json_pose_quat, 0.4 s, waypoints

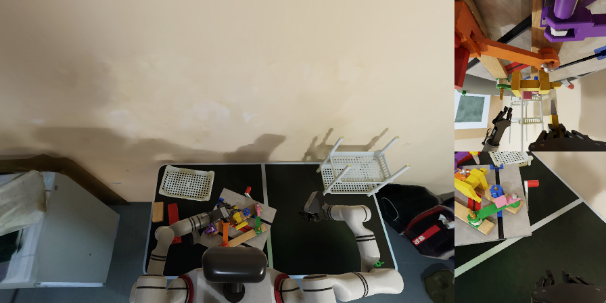R 343 -334 152, 30 32 -90, 84 -53 9, 21. L 335 -9 208, 41 -84 -35, 90 44 1, 10. Camera -12 21 1329, 50 0 -87, 0 -100 0
{"right": {"position": [0.343, -0.334, 0.152], "rotation": [0.069, -0.848, -0.479, -0.216], "gripper": 0.021}, "left": {"position": [0.335, -0.009, 0.208], "rotation": [0.488, 0.439, 0.693, -0.299], "gripper": 0.010}}

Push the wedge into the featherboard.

{"left": {"position": [0.335, -0.009, 0.195], "rotation": [0.489, 0.432, 0.695, -0.303], "gripper": 0.000}}
